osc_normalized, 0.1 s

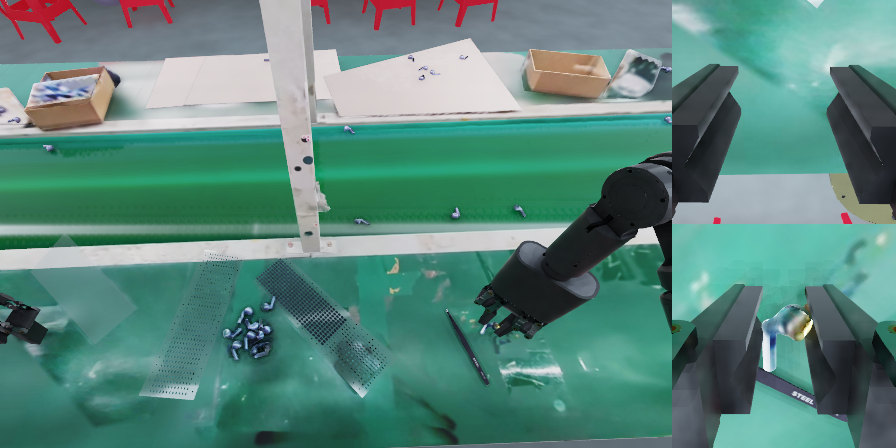R 508 -314 43, 0 0 -100, -64 -76 -1, 18. L 452 425 133, -6 1 -100, 1 -100 -1, 37. Base. Camera 309 -44 613, 58 1 -81, 1 -100 -1

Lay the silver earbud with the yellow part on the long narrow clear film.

[-0.001, 0.002, 0.002, 0.001, -0.002, -0.325, 0.66, 0.000, 0.000, 0.000, 0.000, 0.000, 0.000, -0.02, 0.000, 0.000, 0.000]
